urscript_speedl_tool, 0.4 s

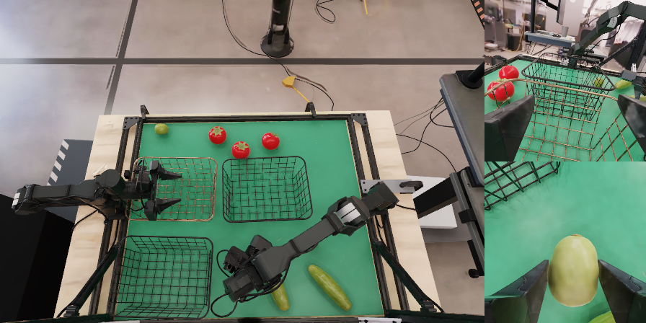R -8 976 97, -30 94 17, 49 0 87, 45. L -209 869 318, 100 7 6, 7 -17 -98, 80. Camera 1033, -1 90 43, 100 1 0

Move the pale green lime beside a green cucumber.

speedl(in_tool([-0.010, -0.001, 0.030, -0.01, -0.01, 0.00]), a=5) # right
rq_move(182) # right
speedl(in_tool([0.000, 0.000, 0.000, 0.00, 0.00, 0.00]), a=5) # left
rq_move(0) # left
